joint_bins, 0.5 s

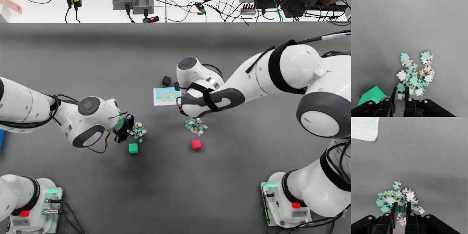R joints 40 23 7 -123 -5 133 39, 342 -151 60, -13 -17 -98, 23 -96 13, 18. L joints -36 10 -18 -156 -5 177 -111, 262 152 59, 8 -21 -97, 88 -44 17, 16. Camera -80 -29 1024, 40 -3 -92, -3 -100 2

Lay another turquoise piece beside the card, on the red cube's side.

112 145 127 153 128 135 82 53 128 128 128 128 128 128 128 43
